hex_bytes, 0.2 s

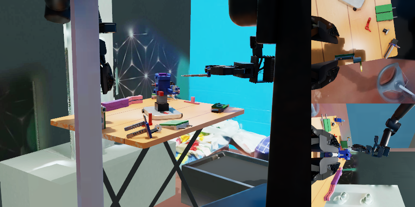R 194 158 1412, -95 -3 -32, -32 -2 95, 11. L -180 206 1209, 15 98 -13, -74 2 -67, 43. Camera 311, 0 20 98, 100 0 0

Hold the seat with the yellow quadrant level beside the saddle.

800800800800800800FFF7EA8488187ED84D783749
